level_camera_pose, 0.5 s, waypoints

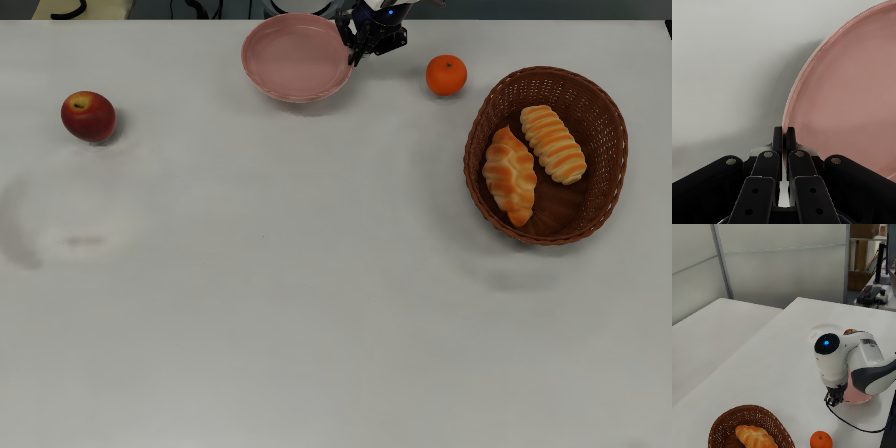R 50 678 632, -31 95 1, -95 -31 5, 4. Camera 751, 2 91 42, 100 -3 0
R512670408469595501405469505004

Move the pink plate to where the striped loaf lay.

R502671353468595502405468505000
